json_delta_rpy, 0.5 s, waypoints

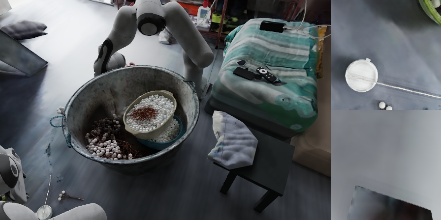R 469 -304 34, -7 14 -99, 95 32 -2, 61. L 306 432 218, -5 0 -100, 84 -55 -4, 77. Camera -321 485 1065, 29 -57 -77, -89 -46 0

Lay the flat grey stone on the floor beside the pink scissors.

{"right": {"position": {"x": 8.0, "y": -0.8, "z": -14.1}, "rotation": {"roll": 0.0, "pitch": -1.0, "yaw": 0.7}, "grip": 0.69}, "left": {"position": {"x": 0.0, "y": 0.0, "z": 0.2}, "grip": 1.00}}
